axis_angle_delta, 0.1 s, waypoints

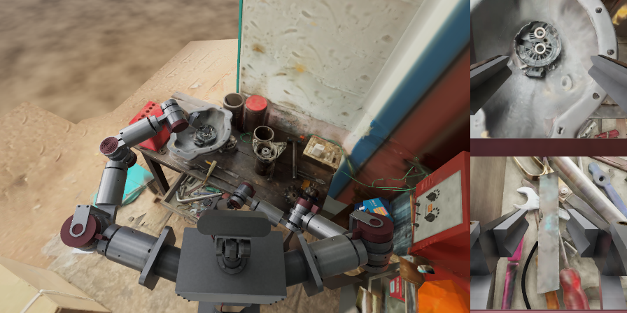R 319 172 -61, 24 52 -82, 91 -41 0, 43. L 616 181 252, 44 -20 -87, -43 -90 0, 82. Camera -188 5 1208, 56 0 -83, 3 -100 2

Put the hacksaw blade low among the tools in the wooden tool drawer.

right rotation: -0.46 0.89 0.00 0.3; gripper: 3.4
left position: 0.0 0.0 0.0; rotation: -0.36 0.93 -0.01 0.4; gripper: 8.2
